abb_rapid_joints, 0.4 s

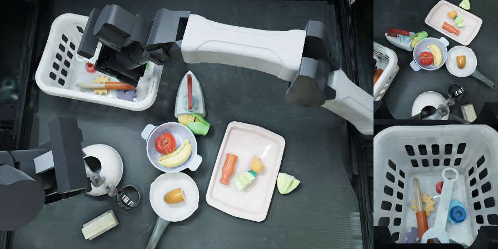R joints -10 148 141 -44 -2 -1, 157 137 65, 13 62 -78, 97 -23 -3, 41. L joints -30 75 75 -61 -21 -32, -84 183 200, 14 -56 -82, -97 -23 -1, 46. Camera -118 -10 718, 21 0 -98, -2 -100 -1
T_ROB_R: MoveAbsJ [-10.2,148.0,140.5,-43.6,-2.4,-0.7], vmax, fine, tool0;
T_ROB_R: g_MoveTo 40.7;
T_ROB_L: MoveAbsJ [-29.5,75.4,75.5,-61.2,-21.1,-32.3], vmax, fine, tool0;
T_ROB_L: g_MoveTo 45.6;

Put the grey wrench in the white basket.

T_ROB_R: MoveAbsJ [-9.7,149.1,139.9,-41.1,-0.1,1.3], vmax, fine, tool0;
T_ROB_R: g_MoveTo 13.2;
T_ROB_L: g_MoveTo 45.4;
